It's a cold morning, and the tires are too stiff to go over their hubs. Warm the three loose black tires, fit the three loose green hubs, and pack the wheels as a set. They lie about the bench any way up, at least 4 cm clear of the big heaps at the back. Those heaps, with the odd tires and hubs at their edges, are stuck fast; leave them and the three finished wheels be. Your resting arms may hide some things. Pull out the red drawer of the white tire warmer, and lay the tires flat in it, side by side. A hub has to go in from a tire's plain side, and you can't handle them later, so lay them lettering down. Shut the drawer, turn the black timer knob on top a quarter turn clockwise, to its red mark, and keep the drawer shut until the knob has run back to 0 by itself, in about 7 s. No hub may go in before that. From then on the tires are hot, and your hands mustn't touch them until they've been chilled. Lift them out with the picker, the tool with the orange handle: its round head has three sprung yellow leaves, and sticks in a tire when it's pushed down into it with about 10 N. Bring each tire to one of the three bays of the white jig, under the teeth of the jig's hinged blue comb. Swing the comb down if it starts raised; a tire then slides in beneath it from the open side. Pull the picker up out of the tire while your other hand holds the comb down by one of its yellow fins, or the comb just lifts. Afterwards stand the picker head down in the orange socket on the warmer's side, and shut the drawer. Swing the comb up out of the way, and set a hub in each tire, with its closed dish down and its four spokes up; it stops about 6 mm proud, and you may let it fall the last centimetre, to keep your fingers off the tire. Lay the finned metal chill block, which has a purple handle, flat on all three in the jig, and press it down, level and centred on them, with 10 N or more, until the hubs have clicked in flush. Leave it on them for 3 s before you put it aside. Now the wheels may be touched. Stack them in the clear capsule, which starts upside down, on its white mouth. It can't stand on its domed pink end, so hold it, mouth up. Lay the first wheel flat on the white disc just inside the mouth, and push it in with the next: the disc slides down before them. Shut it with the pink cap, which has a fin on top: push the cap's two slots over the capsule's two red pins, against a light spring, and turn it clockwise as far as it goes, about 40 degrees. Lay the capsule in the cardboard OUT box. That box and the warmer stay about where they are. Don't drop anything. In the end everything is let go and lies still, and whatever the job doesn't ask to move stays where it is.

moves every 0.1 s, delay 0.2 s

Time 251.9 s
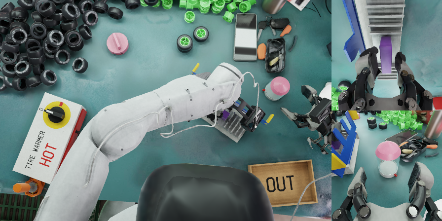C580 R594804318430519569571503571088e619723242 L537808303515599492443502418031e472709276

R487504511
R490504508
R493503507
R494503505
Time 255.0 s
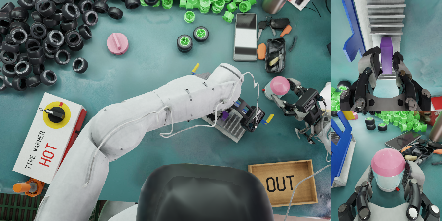C580 R586808326430519569571503571060e612729246 L537807303515599492443502418021e471708277

L487478476500491499490
L489491476500485499490
L488500474500483500490
L489501474500483500490
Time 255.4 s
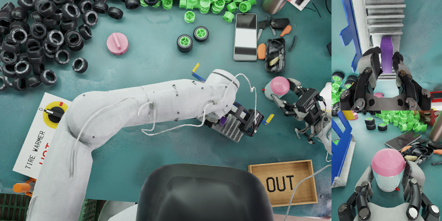C580 R586808326430519569571503571060e612729246 L533800296516599495453503412021e461703282

L489502472499483500490
L488502472499483499490
L488502472500483499490
L488502472499483500490
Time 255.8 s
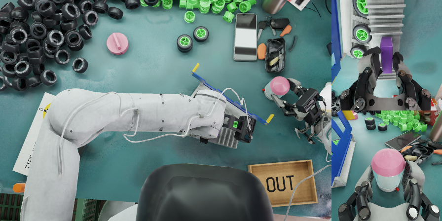C580 R586808326430519569571503571060e612729246 L529801287516599499475503403021e453704283

L489502471499483500490
L489502472499483500490e482517494
L488503472499483499490e483519493
L489503472499482499490
